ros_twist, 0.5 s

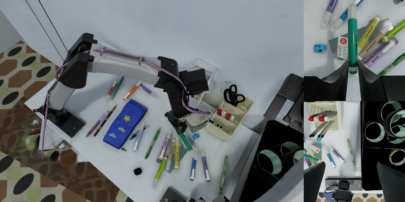R 281 -354 318, 49 -1 -87, 1 -100 1, 87. L 210 -142 93, -39 -61 -70, -89 45 11, 15. Camera -36 -187 717, 40 28 -87, 58 -82 0

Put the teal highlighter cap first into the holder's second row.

right_twist: {linear: {x: 0.000, y: 0.000, z: 0.000}, angular: {x: 0.00, y: 0.00, z: 0.00}}
right_gripper: {position: 0.087}
left_twist: {linear: {x: 0.005, y: 0.013, z: 0.092}, angular: {x: 0.06, y: 0.64, z: 1.10}}
left_gripper: {position: 0.000}
